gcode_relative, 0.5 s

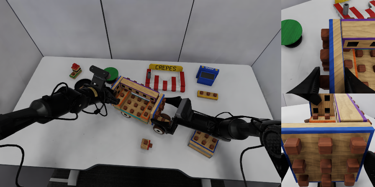R 332 -59 128, 39 89 -24, 92 -40 0, 95. L 388 136 153, 64 -29 -71, -41 -91 0, 27. Camera 20 -8 695, 56 4 -83, 7 -100 0

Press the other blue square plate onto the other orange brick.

T1 G91 G1 X-1.7 Y-1.6 Z0.4 A0.0 B0.0 C0.0 S54.1
T2 G91 G1 X-0.2 Y-1.0 Z0.0 A0.0 B0.0 C0.0 S0.0
